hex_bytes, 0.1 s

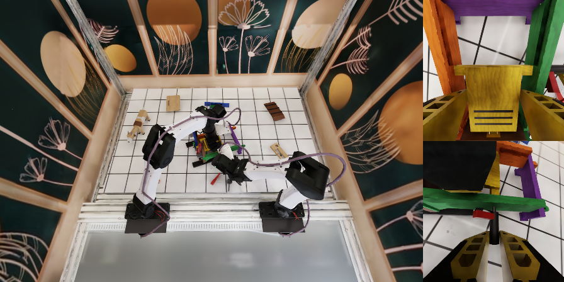R 70 899 415, -8 74 67, 92 -19 33, 13. L -1 881 513, 15 99 5, 33 -1 -94, 75. Camera 951, -1 86 51, 100 1 0

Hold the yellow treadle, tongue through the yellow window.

81380380F800800800FFF800800800800800800A09
